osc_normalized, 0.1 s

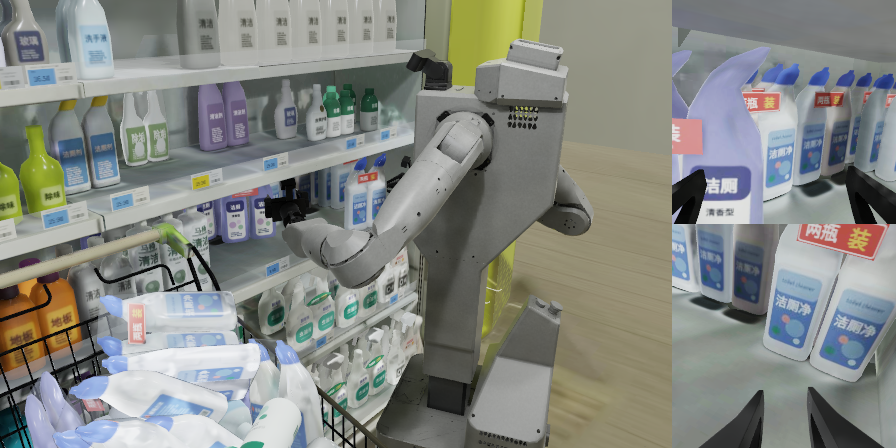R 328 -293 427, 98 1 -18, 5 -98 18, 27. L 538 117 487, 61 -76 23, -78 -62 6, 87. Camera -272 1676 1031, 35 -87 -34, -93 -38 0

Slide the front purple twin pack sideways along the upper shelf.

[0.000, 0.000, 0.000, 0.000, 0.000, 0.000, 0.40, 0.122, 0.103, -0.001, 0.010, -0.004, -0.014, -0.97]
